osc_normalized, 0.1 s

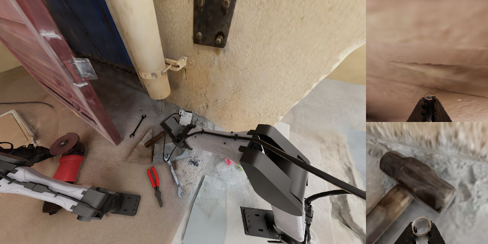R 390 46 354, 80 -5 -60, -12 -99 -8, 13. L 170 760 320, 36 -17 -92, 47 88 3, 7. Camera 55 1 849, 58 10 -81, 10 -99 -5

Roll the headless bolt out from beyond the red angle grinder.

[-0.003, 0.001, -0.001, 0.000, 0.000, 0.000, 0.81, 0.000, 0.000, 0.000, -0.002, 0.006, 0.000, 0.92]
